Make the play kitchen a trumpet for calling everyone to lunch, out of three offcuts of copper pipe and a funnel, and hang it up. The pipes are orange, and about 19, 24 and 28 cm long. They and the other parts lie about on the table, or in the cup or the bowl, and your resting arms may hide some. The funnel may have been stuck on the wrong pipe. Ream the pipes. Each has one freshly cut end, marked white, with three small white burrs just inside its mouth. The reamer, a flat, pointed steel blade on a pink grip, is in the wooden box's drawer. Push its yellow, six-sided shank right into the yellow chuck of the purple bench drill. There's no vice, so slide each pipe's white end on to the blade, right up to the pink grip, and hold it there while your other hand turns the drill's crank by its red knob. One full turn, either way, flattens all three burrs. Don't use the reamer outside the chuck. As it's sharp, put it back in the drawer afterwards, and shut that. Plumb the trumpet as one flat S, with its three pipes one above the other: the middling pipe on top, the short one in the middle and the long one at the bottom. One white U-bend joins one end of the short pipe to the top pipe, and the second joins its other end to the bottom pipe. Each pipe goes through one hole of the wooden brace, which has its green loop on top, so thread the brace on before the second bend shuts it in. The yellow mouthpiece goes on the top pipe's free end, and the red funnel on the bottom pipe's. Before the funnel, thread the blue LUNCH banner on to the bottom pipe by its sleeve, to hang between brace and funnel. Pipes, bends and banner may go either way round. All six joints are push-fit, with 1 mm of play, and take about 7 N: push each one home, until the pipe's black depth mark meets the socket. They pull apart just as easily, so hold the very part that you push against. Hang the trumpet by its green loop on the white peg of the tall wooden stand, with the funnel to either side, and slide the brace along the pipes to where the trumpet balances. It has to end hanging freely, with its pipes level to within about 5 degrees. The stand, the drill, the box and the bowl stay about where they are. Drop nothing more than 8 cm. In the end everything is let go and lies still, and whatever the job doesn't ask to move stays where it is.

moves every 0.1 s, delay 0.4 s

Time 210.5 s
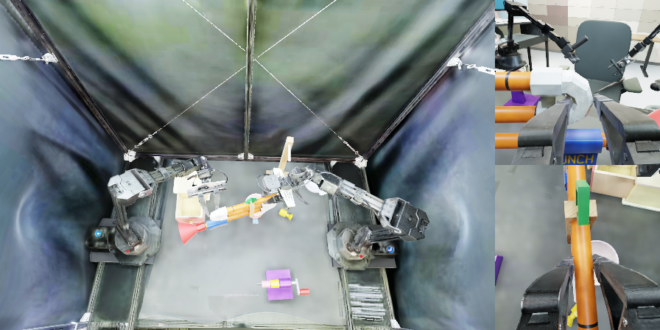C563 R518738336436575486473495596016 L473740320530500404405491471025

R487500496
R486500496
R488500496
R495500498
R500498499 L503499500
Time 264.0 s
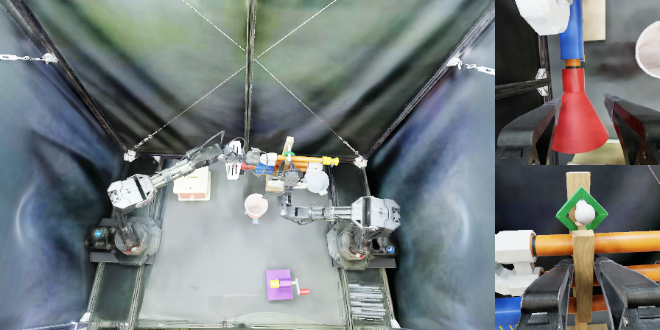C563 R546737381512500599599498488017 L504751377540589523495527404047

L502488506501499496500
L501492505
L501493503
L500494502
L500496500
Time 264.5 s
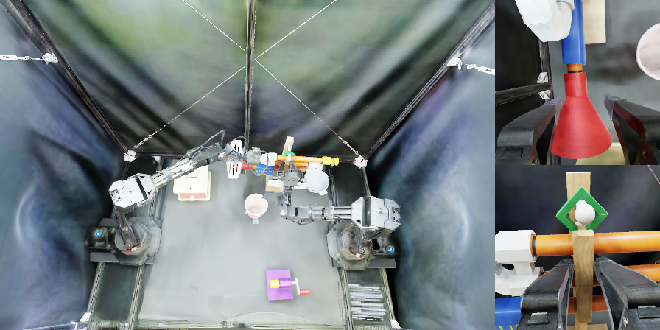C563 R546737381512500599599498488017 L505750378542588523495528404047

L500497499
L500497499
L499498499
L499498499
L499498500
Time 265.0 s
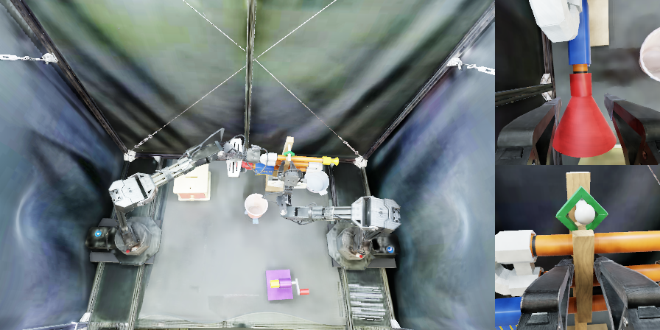C563 R546737381512500599599498488017 L505749379543587524496528404047

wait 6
L502508501500500502500
L504516503500499503500
L508525504500499504500
L512532504500499504500
L512528503
L511523500
L508517499
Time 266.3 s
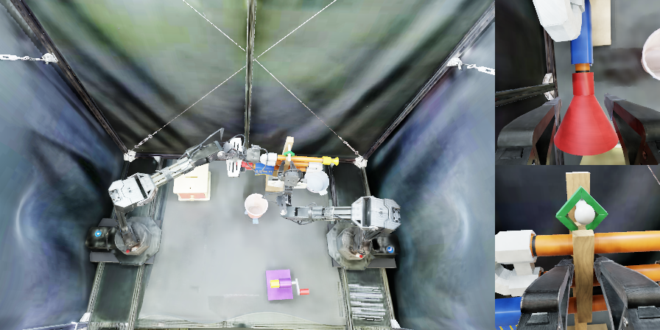C563 R546737381512499599599498488017 L505750381542587525497529404047

L506513498
L504510497
L504509496
L504509496
L504509496
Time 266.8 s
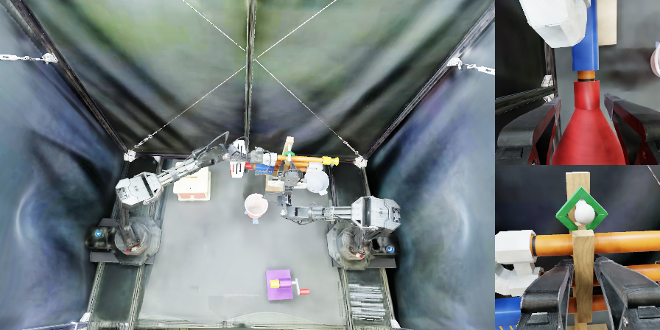C563 R546737381512499599599498488017 L508756382541587526497530405047

L503507497
L502503499
hold
hold
hold
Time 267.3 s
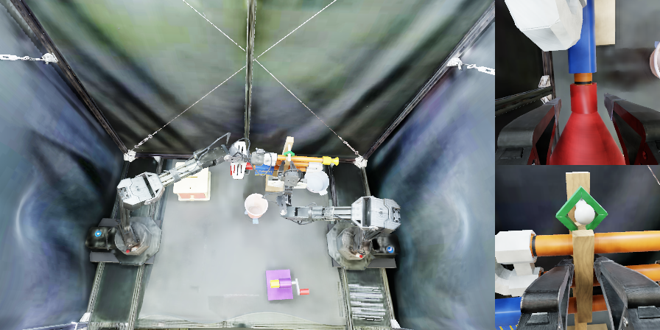C563 R546737381512500599599498488017 L508758381540588525496529404047

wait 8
L500500499500500500460
L499500500500500500460
L499500500500500500467
L499500500500500500471
L500500499500500500471
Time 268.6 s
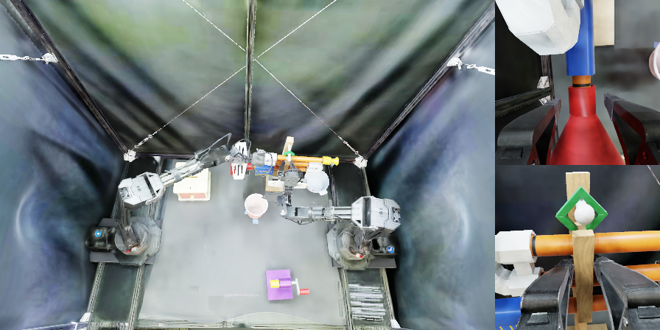C563 R546737381512500599599498488017 L509758381540588525496529404033

L500500499499500500471
hold
hold
hold
hold
L498500501
